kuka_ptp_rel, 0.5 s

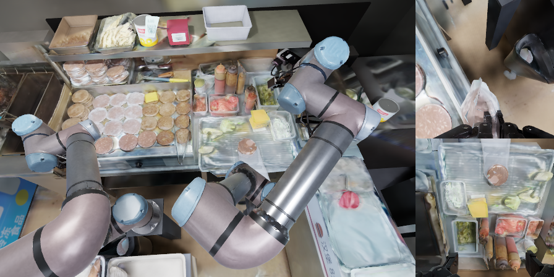R joints 46 -126 110 -95 -70 -42, 376 -336 420, 48 1 -88, -2 100 -1, 88. L joints 118 -108 129 -110 -90 -31, 230 556 165, 0 0 -100, -86 51 0, 10. Camera -175 -19 1025, 49 -2 -87, -6 -100 -2

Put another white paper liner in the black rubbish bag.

L: PTP_REL {A1 9.67, A2 15.90, A3 5.87, A4 -20.00, A5 2.44, A6 21.44}
L: GRIP(0.0)
